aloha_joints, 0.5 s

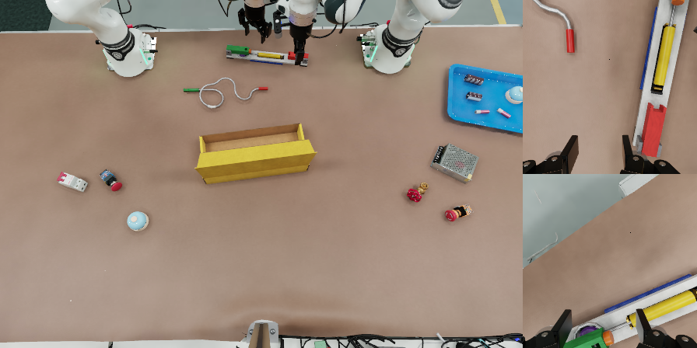R joints 46 25 50 -130 -31 141 -28, -79 -12 67, -2 -2 -100, 54 84 -3, 71. L joints -71 -10 -12 -158 1 148 6, 64 147 115, 2 1 -100, -100 -2 -2, 50. Camera 875 20 1044, -35 -1 -94, 0 100 -1
[-1.234, -0.182, -0.211, -2.763, 0.016, 2.581, 0.105, 0.56, 0.809, 0.435, 0.872, -2.276, -0.538, 2.463, -0.482, 0.79]

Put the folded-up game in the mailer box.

[-1.035, -0.308, -0.048, -2.672, 0.029, 2.370, 0.088, 0.55, 0.900, 0.386, 0.735, -2.198, -0.396, 2.422, 0.156, 0.78]
